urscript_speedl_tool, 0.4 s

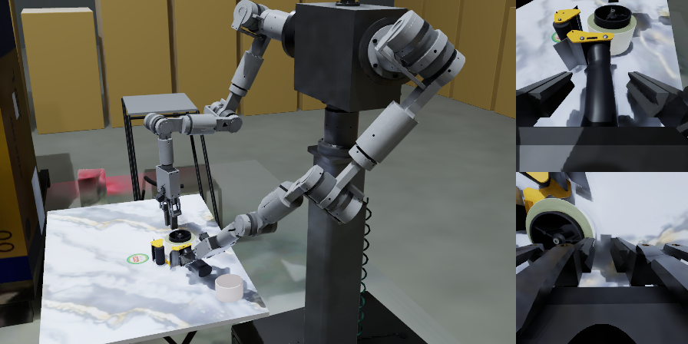R -301 826 1744, 1 100 2, -62 -1 79, 23. L -198 863 1557, -46 64 62, 81 1 59, 74. Base. Camera 908, 0 34 94, 100 0 0

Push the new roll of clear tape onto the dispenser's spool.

speedl(in_tool([-0.020, 0.063, -0.170, 0.00, 0.00, 0.01]), a=5) # right
rq_move(171) # right
speedl(in_tool([0.072, 0.004, -0.159, -0.01, 0.00, -0.02]), a=5) # left
rq_move(1) # left
set_base([0.000, 0.000, 0.000])
